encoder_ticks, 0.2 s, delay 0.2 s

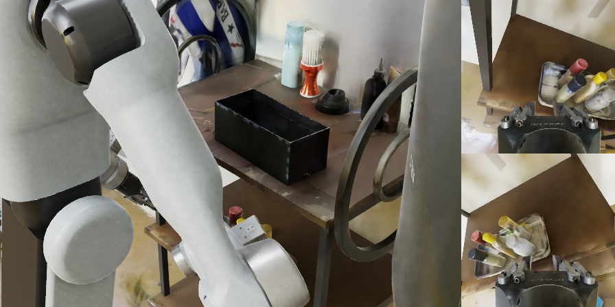R joints -58 48 -42 96 85 11 31, 355 -78 130, 60 31 -74, -12 -88 -46, 37. L joints 49 -34 60 -102 -92 -28 -37, 335 200 132, 64 -11 -76, 18 -94 29, 31. Camera -340 -889 1056, 53 67 -52, 78 -62 0
1392,2599,1571,3144,3019,2168,2400,37,2606,1663,2728,884,1001,1735,1626,31

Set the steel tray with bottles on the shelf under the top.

1391,2598,1571,3145,3018,2167,2401,38,2608,1663,2729,883,1002,1735,1624,32
